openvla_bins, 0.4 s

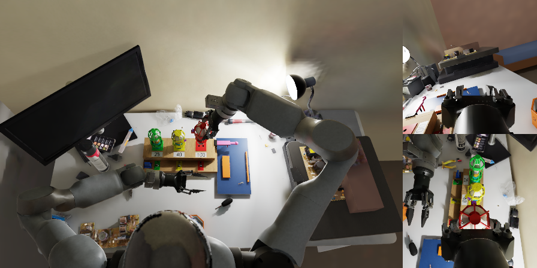R 4 -10 1219, -42 41 81, -4 -90 43, 70. L 14 206 1221, 98 12 15, -9 97 -21, 54. Camera 1305, 2 -44 -90

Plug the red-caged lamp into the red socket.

127 132 142 127 129 132 74 128 128 128 128 128 128 134
